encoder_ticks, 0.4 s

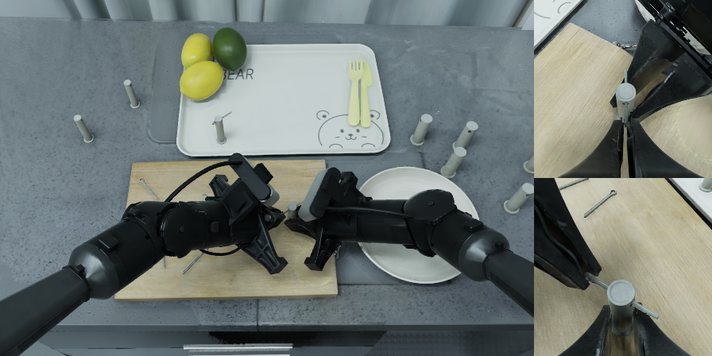R joints 25 98 -54 78 35 -108, 327 -19 39, 29 73 -62, 93 -36 2, 13. L joints -36 88 -58 -35 23 45, 311 12 75, 41 -57 -71, -81 -58 0, 2. Camera 5 11 705, 51 2 -86, 3 -100 -1
2329,3160,1433,2939,2446,816,13,1642,3053,1386,1654,2315,2561,2

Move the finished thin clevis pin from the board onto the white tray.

2329,3160,1433,2939,2446,816,0,1635,3071,1366,1663,2311,2548,0
